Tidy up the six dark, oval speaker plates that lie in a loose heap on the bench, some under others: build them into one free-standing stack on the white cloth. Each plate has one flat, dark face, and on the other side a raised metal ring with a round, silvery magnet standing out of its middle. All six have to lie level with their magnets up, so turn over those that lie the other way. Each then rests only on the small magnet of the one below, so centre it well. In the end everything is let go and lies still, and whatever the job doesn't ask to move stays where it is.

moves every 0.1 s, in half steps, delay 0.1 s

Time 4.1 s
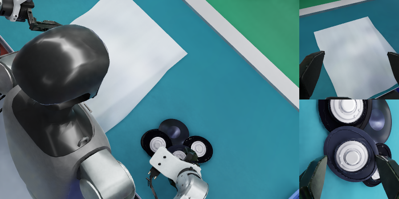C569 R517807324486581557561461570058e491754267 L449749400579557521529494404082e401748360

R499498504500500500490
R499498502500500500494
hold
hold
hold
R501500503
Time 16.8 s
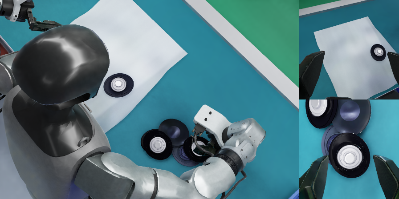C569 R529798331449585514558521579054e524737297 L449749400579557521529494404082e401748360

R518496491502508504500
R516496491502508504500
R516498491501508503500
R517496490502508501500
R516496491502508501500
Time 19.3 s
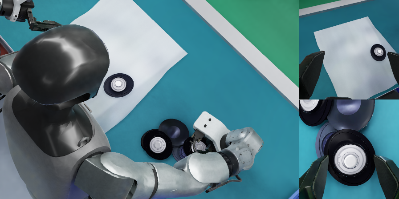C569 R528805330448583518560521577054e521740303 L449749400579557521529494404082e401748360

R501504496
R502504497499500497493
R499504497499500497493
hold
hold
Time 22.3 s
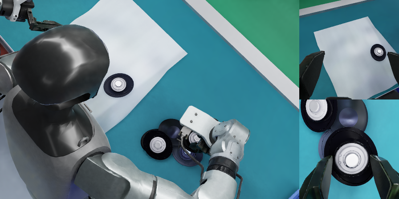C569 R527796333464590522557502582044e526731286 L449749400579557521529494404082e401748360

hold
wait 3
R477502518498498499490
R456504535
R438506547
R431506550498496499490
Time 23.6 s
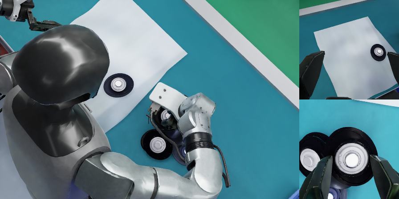C569 R510797347463591521555503583044e525736297 L449749400579557521529494404082e401748360

R440508544499498494490
R442506545499496494490e471526553
R443510543499496494490e465524554
R447510548
R452510545496502495490
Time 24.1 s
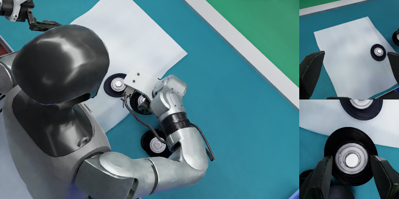C569 R494798359464591520552502585044e518741310 L449749400579557521529494404082e401748360

R450514544496500495490
R453514540
R461514536
R468512529
R481510516
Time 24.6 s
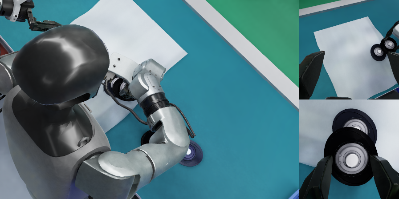C569 R483800369465592519553503585044e510743321 L449749400579557521529494404082e401748360

R486510513
R484510513
R481512514
R482510512
R489510509
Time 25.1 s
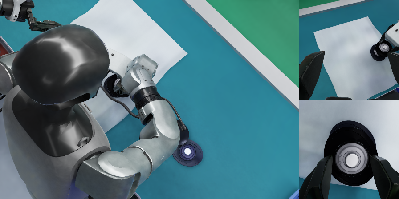C569 R480802372465592518554504584044e505743324 L449749400579557521529494404082e401748360

R489508509501496496490
R490506508501496496490
R487506508502496497490
R488506506
R489506505
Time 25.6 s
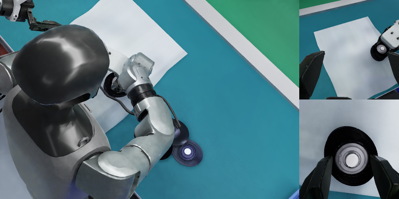C569 R479803373466592518554503584044e503743326 L449749400579557521529494404082e401748360

R492504502
R494502501
R493500500
R493500500
R493500500
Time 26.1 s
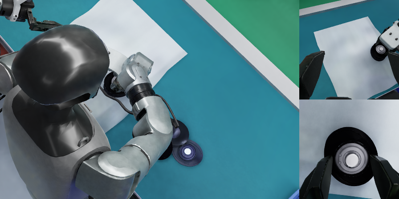C569 R478804374466592519554503584044e502743327 L449749400579557521529494404082e401748360

R496500499
hold
R497498501
R497498501
hold
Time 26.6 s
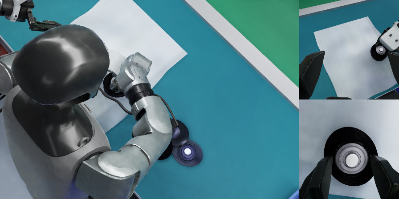C569 R478804374467592519553502585044e502743327 L449749400579557521529494404082e401748360

hold
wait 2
R500504500
R500506500
R500506500
R501506498
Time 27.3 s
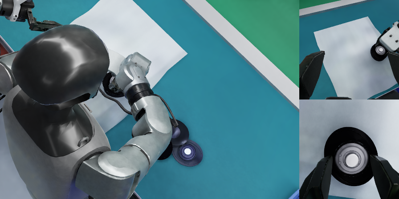C569 R477804374467592519553501585044e502743327 L449749400579557521529494404082e401748360

R501506498498500499514
R501504498
R501504498
R501502498497502501492
R501502498497502501490
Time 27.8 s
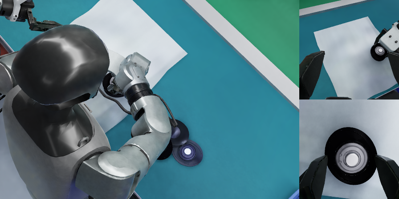C569 R477805374467592519552501585056e501743327 L449749400579557521529494404082e401748360

R501500498500500500494
hold
hold
hold
R498486499499500502507
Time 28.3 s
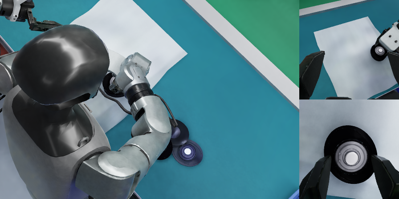C569 R478805374467593519553501585048e501743327 L449749400579557521529494404082e401748360

R500474500499500502507
R499462502
R497458501
R497472501
R497486501
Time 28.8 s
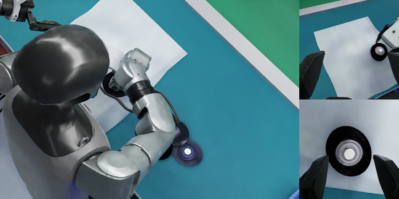C569 R478799374468593519552501585054e503742327 L449749400579557521529494404082e401748360

R497494501
R497496501
R497496501
hold
hold
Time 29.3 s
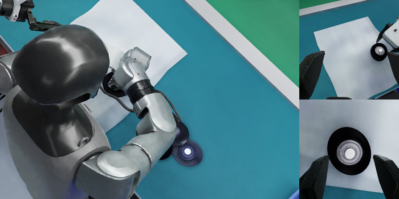C569 R478798374468593519553501585054e504741327 L449749400579557521529494404082e401748360

hold
hold
R516500477504502498500
R530500453508504496500
R537500433511504495500
R531498431512502496500
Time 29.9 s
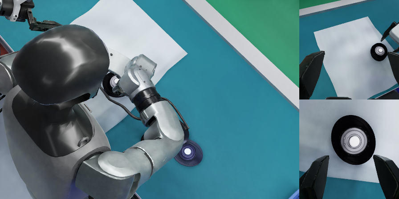C569 R481798370468593520555501584054e508743323 L449749400579557521529494404082e401748360

R528494439515502496500
R532494440513504495500
R533494438513504495500
R533494442515504496500
R534494443515504496500
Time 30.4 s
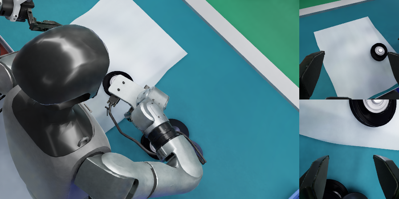C569 R490799353472592528558494581054e517745303 L449749400579557521529494404082e401748360

R534492443517502497500
R533494445515502496500
R533494445517502497500
R529494452515502496500
R528494456512502496500
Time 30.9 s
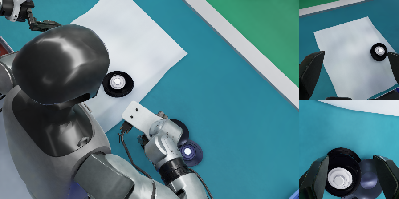C569 R497799341475590535561486578054e520742286 L449749400579557521529494404082e401748360

R518492466511500498500
R512496479508500498500e487490462
R508498481507500500500e488492468
R507498483506500499500
R515500479
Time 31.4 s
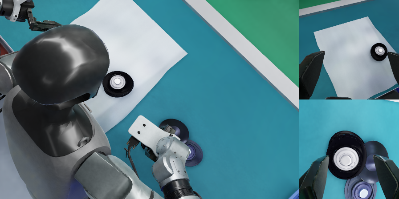C569 R502798333477588542562480576054e518738274 L449749400579557521529494404082e401748360

R511502481504502498500
R507502483
R507504483
R507504483
R506506480500502500500
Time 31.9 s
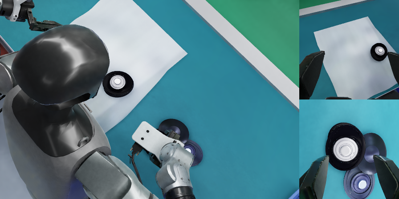C569 R505797331479587545561476575054e518735270 L449749400579557521529494404082e401748360

R506508480
R507508483
R506508487
R504508488
R502508489
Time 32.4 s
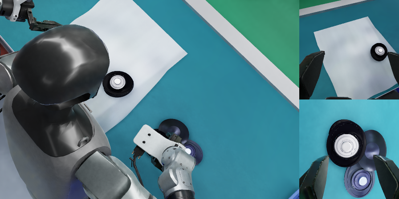C569 R505797330479586546561475575054e517733269 L449749400579557521529494404082e401748360

R501508488
R501508488
R501506491
R503504495
R502504497
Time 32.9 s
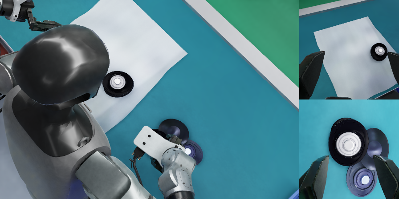C569 R505798329479587545562476575054e517733268 L449749400579557521529494404082e401748360

hold
hold
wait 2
R492516509504500505500
R484532520507500507500
R484538523507498507500
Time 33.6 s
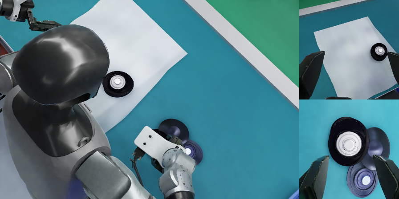C569 R505800329478586546563476574054e517734269 L449749400579557521529494404082e401748360

R489536516505498506500
R498528511
R499522509
R501512506
R501504506
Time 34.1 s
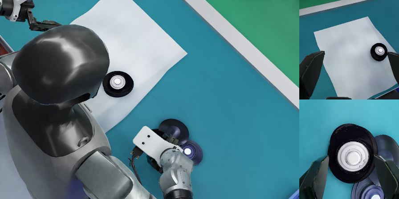C569 R503806332474584549564477573054e516739271 L449749400579557521529494404082e401748360

R499500504
R499500504
R499500504501498498493
R498500503501498498493
R498498503
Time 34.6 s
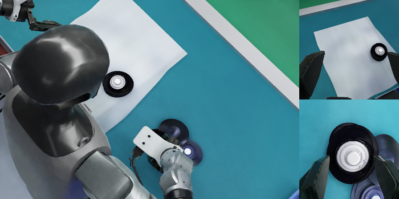C569 R503806332474584549564477573050e515740272 L449749400579557521529494404082e401748360

hold
hold
hold
R498500503
R498504503
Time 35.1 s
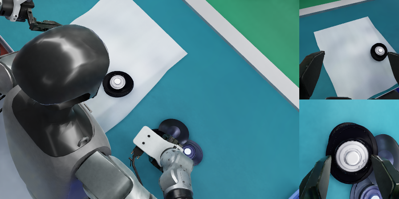C569 R503807332475584549564477573048e516740272 L449749400579557521529494404082e401748360

R499504502500500500481
R503504499500500500481
R505504496498500499486
R504504498498502499486
R504504498498502499486
